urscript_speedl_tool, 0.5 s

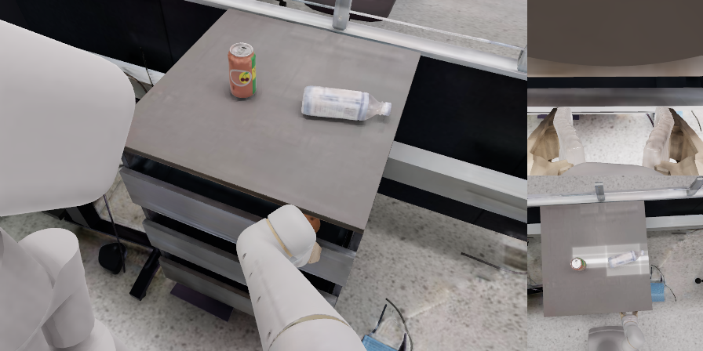R 72 779 430, 21 87 45, 91 -1 -41, 86. Camera 641, 0 78 63, 100 0 0

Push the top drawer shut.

speedl(in_tool([0.034, 0.052, -0.121, -0.13, -0.05, 0.34]), a=5)
rq_move(131)
